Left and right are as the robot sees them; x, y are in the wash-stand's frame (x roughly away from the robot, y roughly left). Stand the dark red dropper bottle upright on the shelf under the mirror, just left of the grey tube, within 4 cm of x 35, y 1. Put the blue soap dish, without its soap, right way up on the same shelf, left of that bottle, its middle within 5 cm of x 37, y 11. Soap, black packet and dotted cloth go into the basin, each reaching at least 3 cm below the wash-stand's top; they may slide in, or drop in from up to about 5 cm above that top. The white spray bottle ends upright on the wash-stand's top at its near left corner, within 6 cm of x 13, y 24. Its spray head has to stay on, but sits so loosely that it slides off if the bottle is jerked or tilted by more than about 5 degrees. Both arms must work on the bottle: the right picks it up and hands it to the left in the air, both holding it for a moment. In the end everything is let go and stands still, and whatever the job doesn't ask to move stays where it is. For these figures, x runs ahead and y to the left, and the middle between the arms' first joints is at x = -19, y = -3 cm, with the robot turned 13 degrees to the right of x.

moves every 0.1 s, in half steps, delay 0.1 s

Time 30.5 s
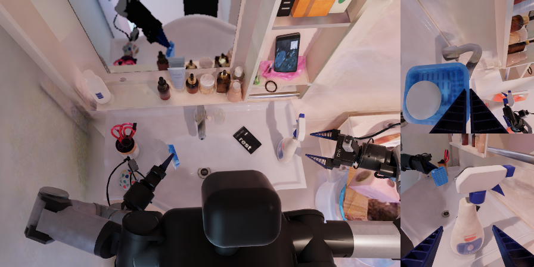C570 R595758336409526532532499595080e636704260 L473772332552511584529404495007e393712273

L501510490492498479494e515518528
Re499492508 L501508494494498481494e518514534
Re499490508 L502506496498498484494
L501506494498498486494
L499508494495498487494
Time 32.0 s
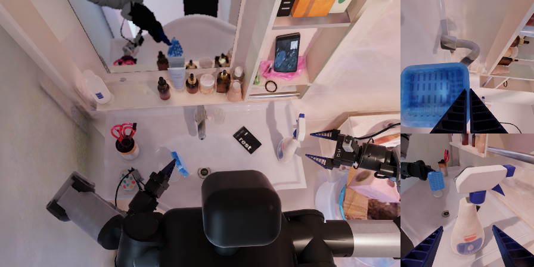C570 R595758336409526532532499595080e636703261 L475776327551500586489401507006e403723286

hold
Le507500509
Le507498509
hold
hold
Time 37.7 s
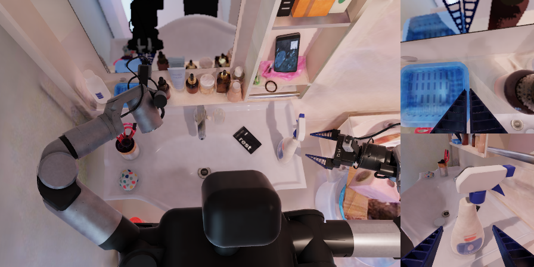C570 R595758336409526532532499595080e636703261 L451741378489580559599513501006e416667292

hold
hold
L500500498500502500515
L500500498500502500515
L502500498500502500512
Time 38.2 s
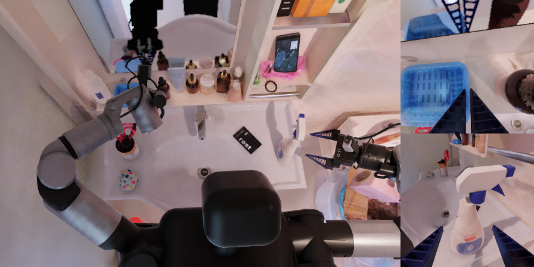C570 R595758336409526532532499595080e636703261 L451741378489580559599513501013e416667292

hold
L501482492
L500466484
L499464476500500498500
L495474467498502498500
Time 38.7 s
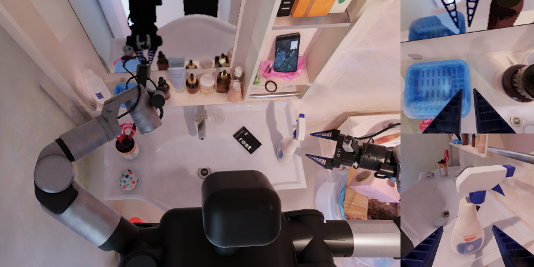C570 R595758336409526532532499595080e636703261 L451737375490580559599513500019e414666290

L491490455496504498500
L489498449494504497500
L486516440492506497540
L485524438492506497540
L483536438490506497540
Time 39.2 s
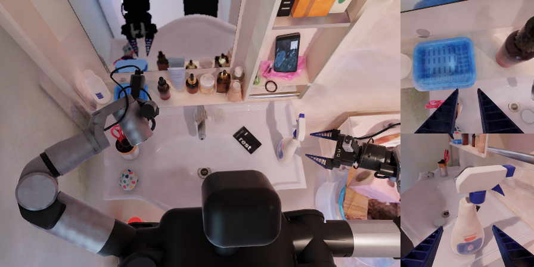C570 R595758336409526532532499595080e636703261 L448737363494583556599510497042e407667281

L480544442490506497540
L478548443489504495539
L480550446488504497524
L479554449490506497508
L479556449490506497500
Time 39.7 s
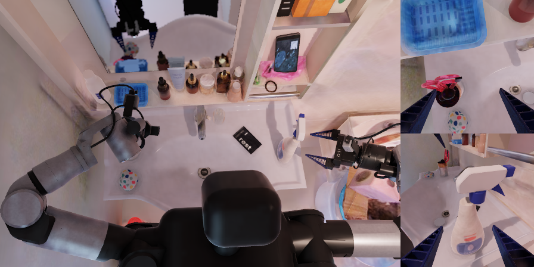C570 R595758336409526532532499595080e636703261 L443748349499587549599506491102e400671272

L477558449492506497500
L481556452494508497500
L481556450492506497500
L479556451494506499500
L479556449494508499500
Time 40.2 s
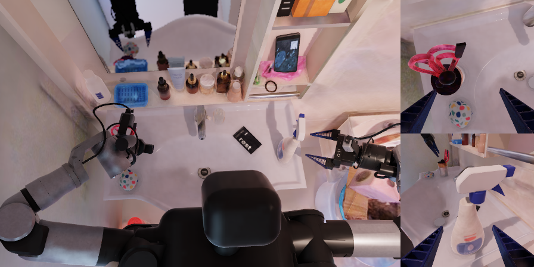C570 R595758336409526532532499595080e636703261 L438761338504590544599503485102e394677262

L482556446496508498500
L482554448498508498500
L482554446500510498500
L483550450500510496500
L487546454500506496500
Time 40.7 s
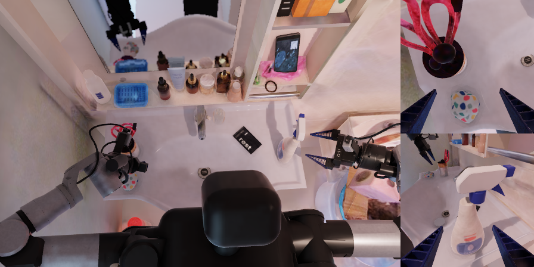C570 R595758336409526532532499595080e636703261 L433774326509590543597502476102e391681251

L488536464500504498500
L494522477
L496518483500502500500
L496520485502504498500
L496522481
